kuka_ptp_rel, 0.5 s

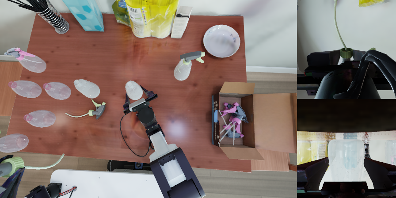R joints 28 129 55 58 0 -1, 467 -31 45, 83 49 -27, -50 86 1, 74. L joints -53 57 82 -28 -13 0, 232 82 478, 79 -61 -8, 61 79 1, 28. Camera 310 -146 713, 18 7 -98, 6 -100 -6

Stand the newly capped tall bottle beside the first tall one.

R: PTP_REL {A1 0.06, A2 -0.39, A3 -0.07, A4 -0.20, A5 0.06, A6 -0.17}
R: GRIP(31.3)
L: GRIP(0.0)
